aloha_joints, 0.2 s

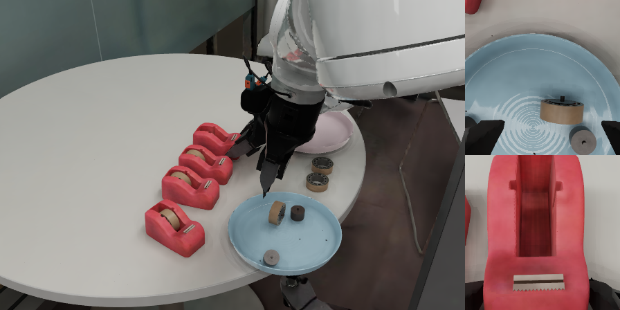R joints -81 -70 44 -104 58 32 -63, 449 -59 25, 71 -3 -71, -3 -100 1, 49. L joints -6 -38 28 -127 -152 12 64, 320 126 107, 17 -2 -98, -7 -100 0, 55. Camera 192 712 562, 26 -78 -57, -95 -32 0
[-0.098, -0.671, 0.494, -2.209, -2.648, 0.212, 1.125, 0.76, -1.420, -1.222, 0.763, -1.815, 1.013, 0.561, -1.098, 0.68]

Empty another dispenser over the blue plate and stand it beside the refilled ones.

[-0.085, -0.687, 0.497, -2.223, -2.644, 0.183, 1.134, 0.77, -1.422, -1.218, 0.759, -1.807, 1.009, 0.554, -1.088, 0.07]
